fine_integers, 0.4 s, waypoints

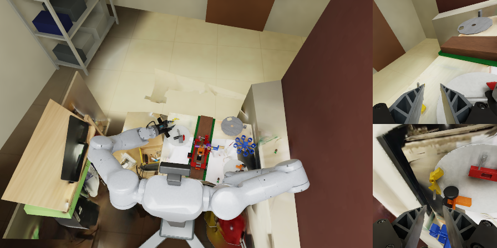R 240 -382 80, 46 -46 -76, 26 89 -38, 22. L 533 88 70, 65 -65 -39, -76 -57 -31, 22. Camera -155 -47 1355, 48 3 -88, 10 -99 2
24044,-38215,8023,2075,25250,-6058,2231,53345,8759,6987,20503,-13110,15729,2212

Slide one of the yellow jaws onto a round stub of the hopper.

23901,-38274,7960,2060,25261,-6100,2090,54098,9168,6497,20929,-12947,15913,2108
